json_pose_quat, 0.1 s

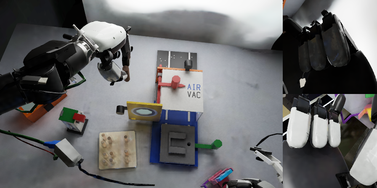R 237 -201 80, -2 -4 -100, 67 -74 2, 45, tips 46 106 69, 49 35 75, 28 75 5, 41 72 -10, 52 72 -28. L 452 125 202, -2 -76 -65, 100 -3 1, 14, tips 36 -91 71, 37 -50 73, 22 -73 10, 36 -72 -4, 50 -71 -18. Camera 163 20 731, 40 9 -91, 21 -98 0
{"right": {"position": [0.237, -0.201, 0.080], "rotation": [0.015, 0.932, 0.361, -0.015], "gripper": 0.045, "thumb": [0.046, 0.106, 0.069], "index": [0.049, 0.035, 0.075], "middle": [0.028, 0.075, 0.005], "ring": [0.041, 0.072, -0.010], "little": [0.052, 0.072, -0.028]}, "left": {"position": [0.452, 0.125, 0.202], "rotation": [0.294, 0.654, 0.629, -0.299], "gripper": 0.014, "thumb": [0.036, -0.091, 0.071], "index": [0.037, -0.050, 0.073], "middle": [0.022, -0.073, 0.010], "ring": [0.036, -0.072, -0.004], "little": [0.050, -0.071, -0.018]}}

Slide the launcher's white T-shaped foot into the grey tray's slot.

{"right": {"position": [0.247, -0.140, 0.096], "rotation": [0.013, 0.937, 0.348, 0.037], "gripper": 0.052}, "left": {"position": [0.451, 0.125, 0.202], "rotation": [0.293, 0.655, 0.629, -0.299], "gripper": 0.000}}
